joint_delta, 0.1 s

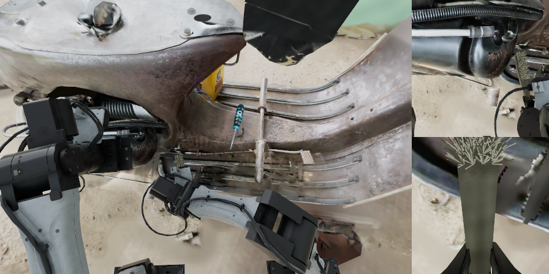R joints 61 118 77 -34 16 48, 248 121 260, 35 8 -93, 19 -98 -1, 17. L joints 14 76 99 -83 6 10, 275 278 571, 50 2 -86, 3 -100 0, 98. Camera 37 52 1068, 48 -1 -88, -4 -100 -1

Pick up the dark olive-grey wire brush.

R495516517496517491483
